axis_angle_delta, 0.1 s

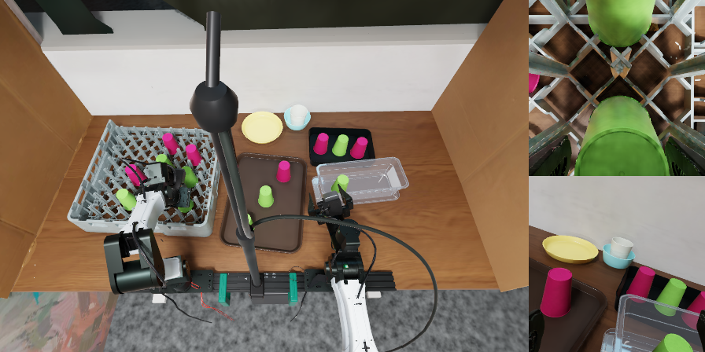R 240 -217 195, 98 19 -5, 19 -95 26, 90. L 281 283 87, 41 -3 -91, -6 -100 0, 56. Camera -180 -34 1010, 51 1 -86, 0 -100 -2

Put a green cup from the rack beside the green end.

right position: 1.5 -0.5 1.3; rotation: 0.30 0.76 -0.57 4.5; gripper: 6.7
left position: 0.3 0.0 0.5; rotation: 0.03 -1.00 0.00 0.5; gripper: 3.7
